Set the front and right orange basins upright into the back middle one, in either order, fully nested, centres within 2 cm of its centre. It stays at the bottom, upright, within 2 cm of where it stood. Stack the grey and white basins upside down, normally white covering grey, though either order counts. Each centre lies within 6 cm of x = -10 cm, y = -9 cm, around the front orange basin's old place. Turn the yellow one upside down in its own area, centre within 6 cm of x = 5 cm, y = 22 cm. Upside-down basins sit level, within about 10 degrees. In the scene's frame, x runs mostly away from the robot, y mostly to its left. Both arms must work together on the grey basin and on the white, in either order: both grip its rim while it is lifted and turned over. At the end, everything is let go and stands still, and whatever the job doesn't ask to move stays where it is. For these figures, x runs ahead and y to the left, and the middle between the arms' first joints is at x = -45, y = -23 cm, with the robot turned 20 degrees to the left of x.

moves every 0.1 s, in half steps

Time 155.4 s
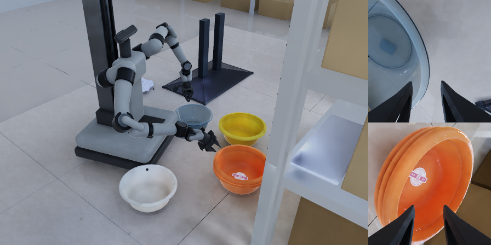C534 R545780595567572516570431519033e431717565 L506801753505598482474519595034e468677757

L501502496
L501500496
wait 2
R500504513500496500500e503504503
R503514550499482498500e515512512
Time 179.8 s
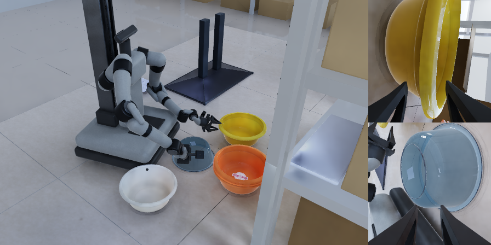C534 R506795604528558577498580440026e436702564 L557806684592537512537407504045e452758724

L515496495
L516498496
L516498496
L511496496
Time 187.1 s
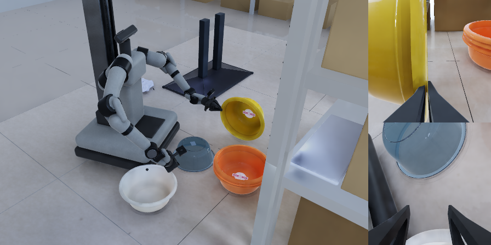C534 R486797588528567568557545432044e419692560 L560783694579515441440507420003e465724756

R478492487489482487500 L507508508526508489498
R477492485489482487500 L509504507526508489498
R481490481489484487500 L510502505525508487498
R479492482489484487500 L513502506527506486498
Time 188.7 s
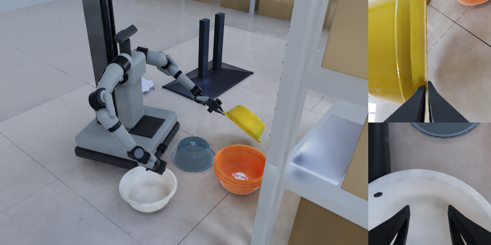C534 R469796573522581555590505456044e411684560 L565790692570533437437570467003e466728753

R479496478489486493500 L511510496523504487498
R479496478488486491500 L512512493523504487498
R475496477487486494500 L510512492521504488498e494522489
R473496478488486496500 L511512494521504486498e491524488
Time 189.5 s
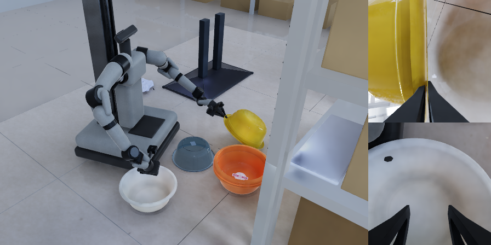C534 R461796566518587546597493475044e408681560 L568795689571541443449586499003e467732750

R474496480488486496500 L509508495520502484498
R474496482490486497500 L511508494520500484498e491522486
R476498481490484497500 L513506495521498482498e490528484
R475498479489484498500 L509510490517496483498
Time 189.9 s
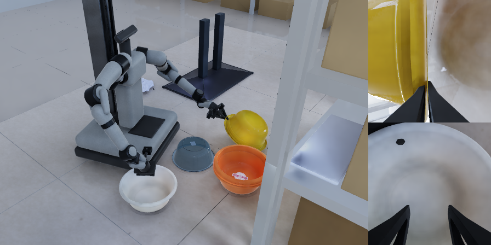C534 R456797562515590541598490486044e407680560 L570797688575542448459590514003e467735747

R474498480489486498500 L503520490515494488498
R474496480489486498500 L501528491510490492498
R474496482490484497500 L503526490508488493498
R475496484491484499500 L504524494504488494498
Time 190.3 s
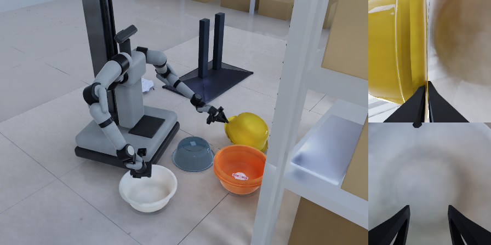C534 R451797559513593535599488497044e406678561 L570802686579542456462591519003e465740744

R475496484489486500500 L502524493501488496498
R474496482489486500500 L502524493501488497498e485534471
R474496482489486500500 L500526494499490498498e485534471
R478496487491488499500 L497528499499490498498
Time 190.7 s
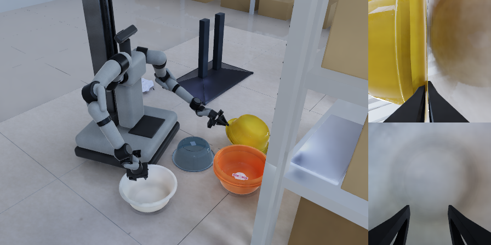C534 R447797555509595530599488506044e405677561 L571805684582541460463591517003e464745739

R478496487491488499500 L493534505500492500498
R478496487491486499500 L488542507501492504498
R478496487491484499500 L488542509504494505498
R478496487491486499500 L485544505505496507498
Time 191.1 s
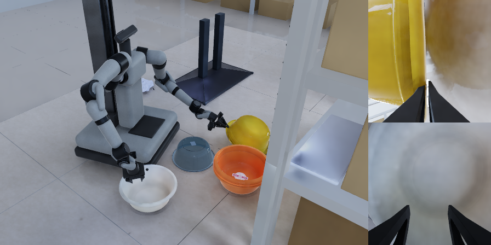C534 R441797551507597524598489518044e403676562 L571809684584541464463591516004e464747736

R480496490493488498500 L485544505503496508498
R481498488491486499500 L482548504503496508497e489518481
R480500486491486499500 L480552503503496509497e488520479
R480500486491486499500 L475556502504498511497
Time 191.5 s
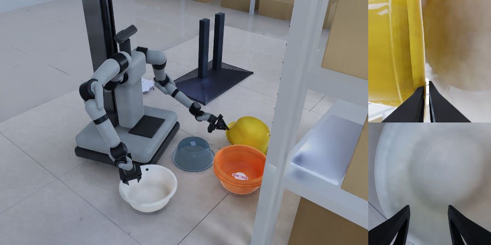C534 R437798548505598519596490527044e402675562 L571813683584542465461591516005e463749733

R480500486492488501500 L476558509504498511496
R482500485492488501500 L476556509504498511496
R490498491493492498500 L479544506503498509495
R488498491495494498500 L482536502503498508495
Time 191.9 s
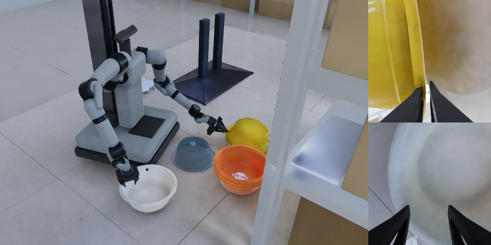C534 R434798546504599514594492534044e401674562 L570818684583545466459589517007e464750731

R488500491496492499500 L482536502503498508495
R488502490494490500500 L480538503503500509494
R486502490494492500500 L478538504503500509494
R487502492496492499500 L478540504503500509494e488512490
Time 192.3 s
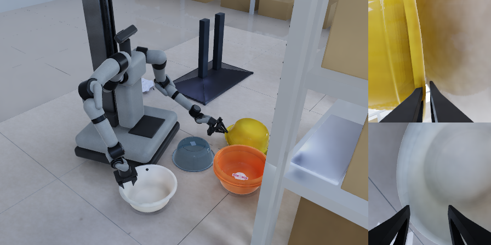C534 R432799544503599511591493540044e401674563 L570819684583545467458589517007e464751730

R488500490496494499500 L475542502503500509494e486514486
R488502491496494499500 L474546503503498509494
R487502492496494499500 L472548506504498511494
R487502492496494501500 L472546506504498511494
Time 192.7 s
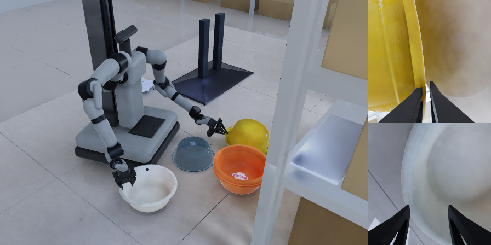C534 R431799543504600508590493544044e401674563 L570821683582546467457589517008e463752728

R488500491496496501500 L475542507504500511494
R488502491496496501500 L475544507504500511494
R488502491496494499500 L473546508504500511493
R487502492496494499500 L474544505504498511493
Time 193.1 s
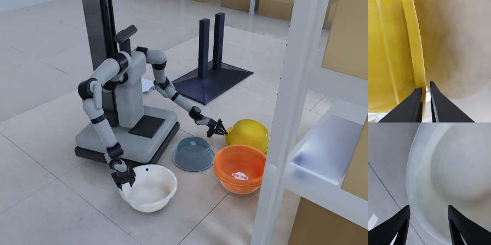C534 R430800541504600506588494547044e401674563 L569822683582547467456588518009e464752728

R485502493 L474544505504498511493
R485502493496496501500 L474544505504500511493
R487502492496494501500 L474544505504500511493
R485502493496494501500 L474544505503500509493e488510490
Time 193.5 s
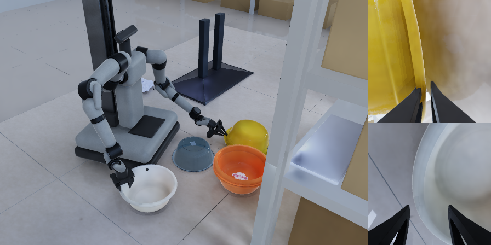C534 R428800540503600504586495550044e401674563 L569824683581548467455588518009e464753727

R487502494 L474542503503500509492e487512488
R488502496 L472540504503498509492
R490500497 L472538506504498511492
R493500498 L472536506503498509492
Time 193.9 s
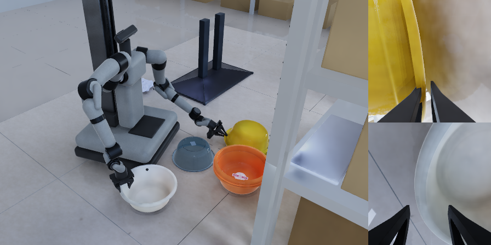C534 R428800540503600504586495551044e401674563 L569825683581549468455587518009e464753725

R493500498 L473536508503500509492
R495500498 L473536508503500509492
L475532507503500509492
L481524505503500508492
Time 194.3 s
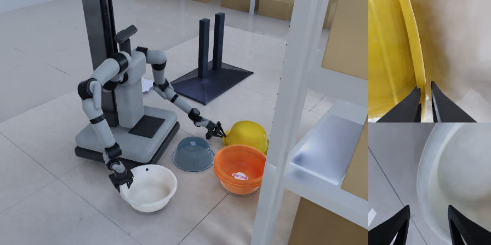C534 R427800539503600503586496551044e400674563 L567828684580551468452586519011e463754725

L490514502
L497506499
L500500500
hold
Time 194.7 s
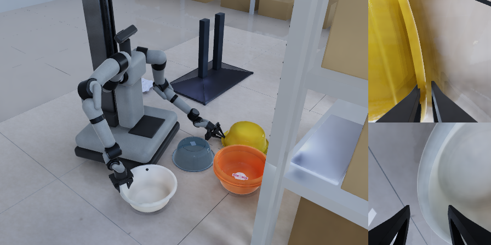C534 R427800539503600503586496551044e400674563 L566830684579553469451585520011e462754725

L502496499
L501496497
L501496497499500498517
L502496499499500498517
L504494499499500496514
L513486500
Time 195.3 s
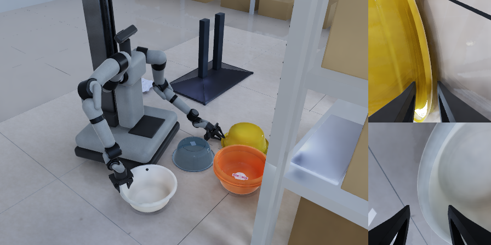C534 R427800539503600503586496551044e400674563 L564831684578554469450584520025e462754726

L511488502
L511488502
L511488502
L495482508
L478478514
L477440513
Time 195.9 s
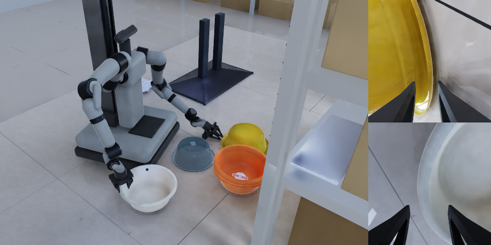C534 R427800539503600503586496551044e400674563 L560829684578555468449584520026e458754729

L490404508499500496500
L513392470490510491500
L530402447485516488500
L534412428483520489500
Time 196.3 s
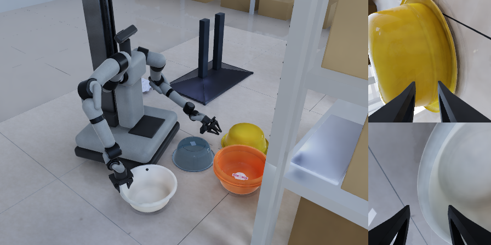C534 R427800539503600503586496551044e400674563 L558817679576553461450585519026e455751737

L539404418480522486500
L542402417479522484500
L537404412478522487500
L528430443485512488500
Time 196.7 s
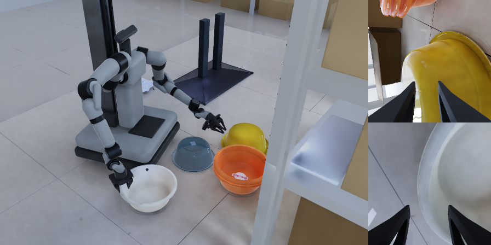C534 R427800539503600503586496551044e400674563 L563800662570542442459590516026e461749735

L521460482493502492500
L515478499496498495500
L510484498
L511484500
L511482500e510494503
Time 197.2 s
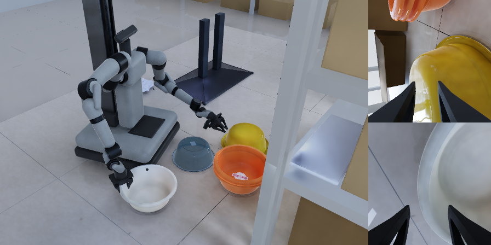C534 R427800539503600503586496551044e400674563 L564798661570541442460590515026e462749735

L510484498
L504490499
L507490502
L504494501
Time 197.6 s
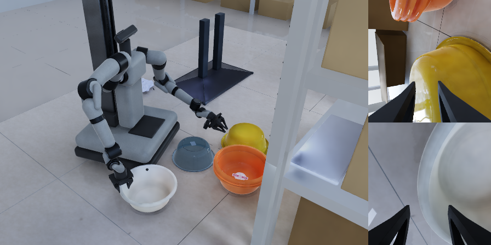C534 R427800539503600503586496551044e400674563 L564798660570540441460591514026e463749735

L504496501
L503498503
hold
hold
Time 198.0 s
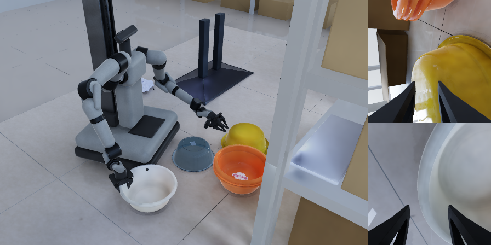C534 R427800539503600503586496551044e400674563 L565797661571539441461591514026e463748735

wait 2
L495502487500504500500e503500497
L484502449500514500500e514502484
L463498392498530501500e527502469
L439488337496546499500e540502452
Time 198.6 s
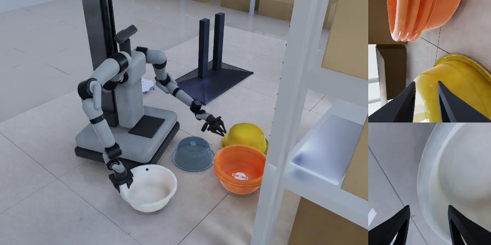C534 R427800539503600503586496551044e400674563 L559799647562540432462591519026e467748731

L415480305497558497500e550498439
L388474289500568494500e559490428
L358468290505578490500e563482420
L332468305510586486500e565472415
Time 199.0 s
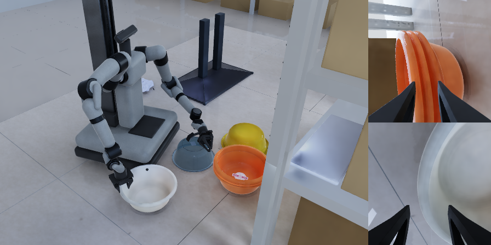C534 R427800539503600503586496551044e400674563 L532796607522540411479591535026e478746718

L317478340516588479500e562464414
L316492384521588475500e557456416
L332508429525582474500e548454421
L363520467526574472500e540452428
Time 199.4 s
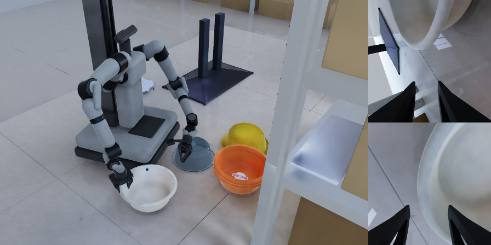C534 R427800539503600503586496551044e400674563 L498797587480550416513586549026e487739703

L396526495524562472500e530456440
L431524508519546476500e520466456
L465516508514528484500e511478473
L489508504505512492500e506490487
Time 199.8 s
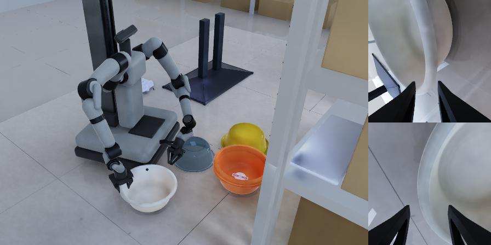C534 R427800539503600503586496551044e400674563 L481801588462564434542576550026e492732695

L500504500502504495500
hold
hold
L497498497
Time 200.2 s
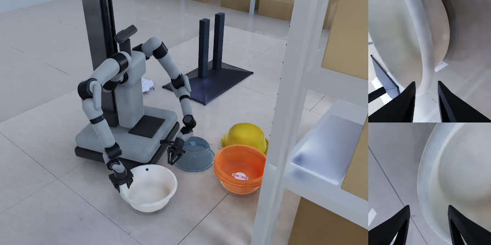C534 R427800539503600503586496551044e400674563 L482802588462565434543575550026e492732694

L495498498
L497500497
L498502501
hold
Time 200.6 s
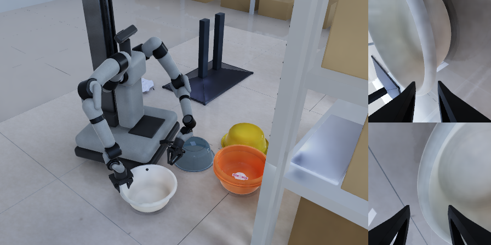C534 R427800539503600503586496551044e400674563 L481802588462565435544575550026e492732694

hold
hold
hold
R498508501 L496506495500500500519
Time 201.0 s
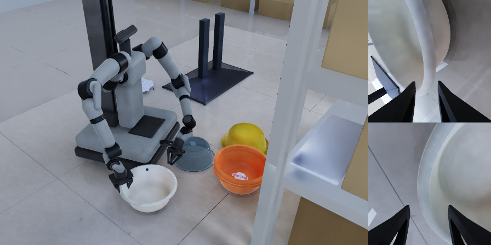C534 R427800539503600503586496551044e401675563 L481802588462566435544575550030e492732694

R496516501 L492510490500500500519
R497520499 L491512486501500502511
R503520501 L489510487
R505518502 L489510487
